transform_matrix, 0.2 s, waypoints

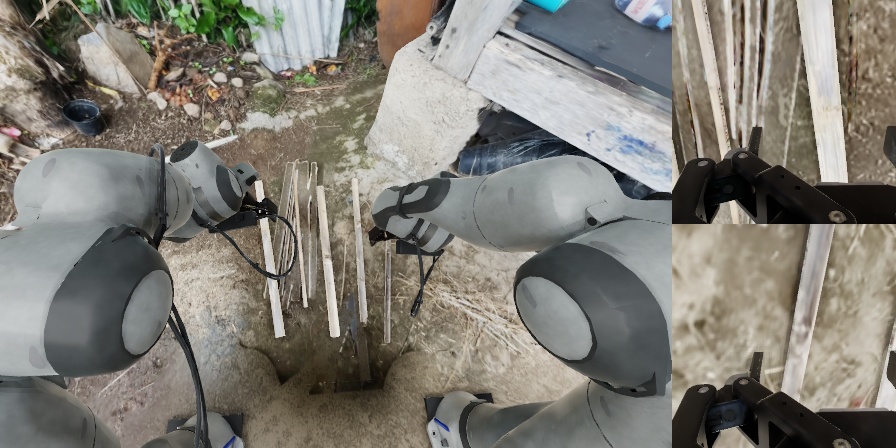R 482 -184 17, 0 27 -96, 0 96 27, 88. L 562 196 50, 0 -28 -96, 0 96 -28, 87. Camera 130 26 838, 47 -7 -88, -7 -100 4
right matrix: -1.000 0.001 -0.003 0.482 0.000 0.963 0.269 -0.184 0.003 0.269 -0.963 0.017; gripper: 0.088
left matrix: -1.000 -0.001 0.004 0.562 -0.002 0.959 -0.282 0.196 -0.004 -0.282 -0.959 0.050; gripper: 0.087

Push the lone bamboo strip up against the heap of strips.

right matrix: -1.000 0.000 -0.002 0.483 0.000 0.962 0.271 -0.174 0.002 0.271 -0.962 0.014
left matrix: -1.000 0.000 0.004 0.562 -0.002 0.959 -0.282 0.196 -0.004 -0.282 -0.959 0.050
